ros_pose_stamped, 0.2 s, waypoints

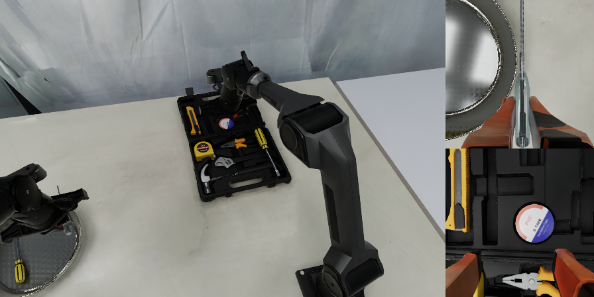R 503 -161 99, 31 6 -95, 7 -100 -4, 62. L 234 255 124, 19 -11 -97, 31 -94 17, 12. Camera -92 -15 717, 60 -15 -78, -21 -98 2
right_pose: {position: {x: 0.5029, y: -0.1615, z: 0.0989}, orientation: {x: -0.986, y: -0.029, z: -0.160, w: 0.027}}
right_gripper: {position: 0.0625}
left_pose: {position: {x: 0.2341, y: 0.2547, z: 0.1243}, orientation: {x: 0.980, y: 0.163, z: 0.086, w: 0.073}}
left_gripper: {position: 0.0123}

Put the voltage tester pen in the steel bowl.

right_pose: {position: {x: 0.5161, y: -0.1768, z: 0.0925}, orientation: {x: -0.986, y: -0.024, z: -0.166, w: 0.002}}
right_gripper: {position: 0.0640}
left_pose: {position: {x: 0.2238, y: 0.2990, z: 0.0855}, orientation: {x: 0.983, y: 0.167, z: 0.081, w: -0.005}}
left_gripper: {position: 0.0000}
